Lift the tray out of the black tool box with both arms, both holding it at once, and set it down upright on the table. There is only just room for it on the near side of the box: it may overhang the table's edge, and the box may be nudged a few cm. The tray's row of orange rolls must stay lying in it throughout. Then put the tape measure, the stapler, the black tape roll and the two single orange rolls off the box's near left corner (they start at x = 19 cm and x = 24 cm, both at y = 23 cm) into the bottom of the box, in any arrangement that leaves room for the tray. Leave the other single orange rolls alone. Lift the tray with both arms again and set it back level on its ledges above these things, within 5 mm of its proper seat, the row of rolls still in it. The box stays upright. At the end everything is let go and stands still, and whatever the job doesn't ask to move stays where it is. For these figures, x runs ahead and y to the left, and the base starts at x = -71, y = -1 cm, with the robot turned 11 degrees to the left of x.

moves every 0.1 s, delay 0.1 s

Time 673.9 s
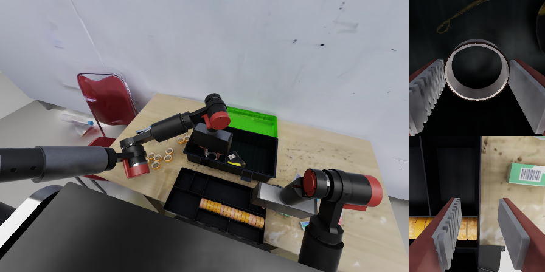C551 R553647290505599513595500470028e555624234 L507656346501600500590499457047e445603321 E518552

L500503500e503505494
L500503500e503505494
L500504500
L500504500
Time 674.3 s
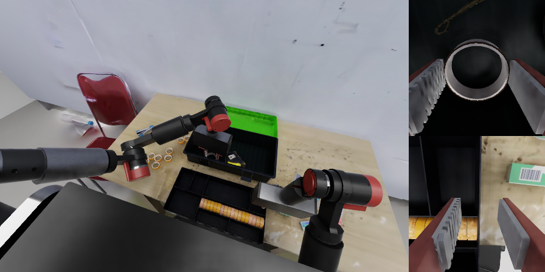C551 R553647290505599513595500470028e555624234 L506658346500600500590500457047e445605319 E518552

L500504500
L500504500
L500504500
L500504500
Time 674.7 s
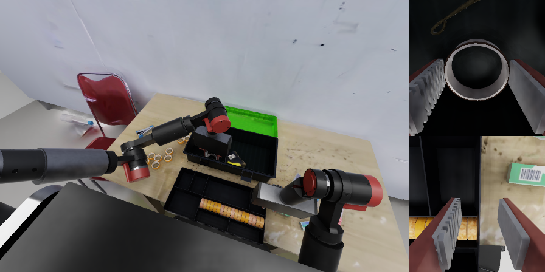C551 R553647290505599513595500470028e555624234 L507659346501600500590500457047e445605319 E518552

L500504500
L500504500
L500503500e503504495
Le503503495
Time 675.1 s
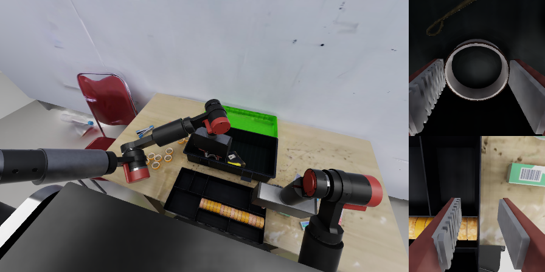C551 R553647290505599513595500470028e555624234 L506661346500600500590500457047e445606318 E518552

hold
hold
hold
L500500500500499500514
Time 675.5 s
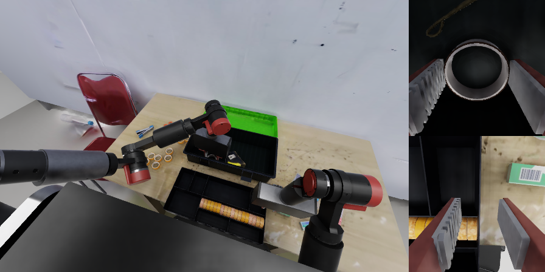C551 R553647290505599513595500470028e555624234 L506661346500600500590500457047e445607318 E518552

L500500500500499500510
L500500500500500500507
hold
hold
